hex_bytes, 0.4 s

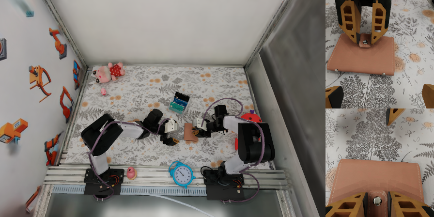R 168 916 358, -75 66 7, 6 -4 100, 21. L 68 896 335, 87 49 -5, -3 -5 -100, 80. Camera 946, -1 87 48, 100 1 0

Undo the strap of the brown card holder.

7FD7FD7FD800800800D458007FD80D8077FD805254
